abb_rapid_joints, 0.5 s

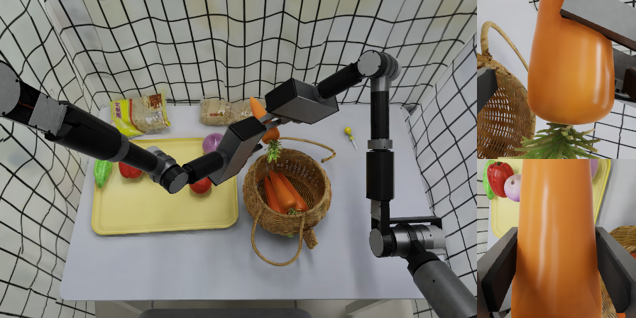R joints 147 -96 -88 -65 37 110 9, 592 -76 248, 6 64 -77, 22 -76 -61, 37. L joints 160 -105 -108 -91 23 41 101, 555 -73 248, 63 -62 -46, 25 -40 88, 72. Camera 79 -8 981, 49 0 -87, 0 -100 0
T_ROB_R: MoveAbsJ [147.3,-96.0,-88.2,-64.6,37.0,110.0,9.3], vmax, fine, tool0;
T_ROB_R: g_MoveTo 37.3;
T_ROB_L: MoveAbsJ [160.3,-105.4,-108.2,-90.5,23.4,40.7,100.9], vmax, fine, tool0;
T_ROB_L: g_MoveTo 71.9;

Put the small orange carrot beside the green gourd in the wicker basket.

T_ROB_R: MoveAbsJ [147.3,-95.9,-88.5,-64.5,37.0,110.2,9.0], vmax, fine, tool0;
T_ROB_R: g_MoveTo 21.6;
T_ROB_L: MoveAbsJ [147.2,-105.8,-101.7,-100.6,33.4,40.9,91.0], vmax, fine, tool0;
T_ROB_L: g_MoveTo 71.2;
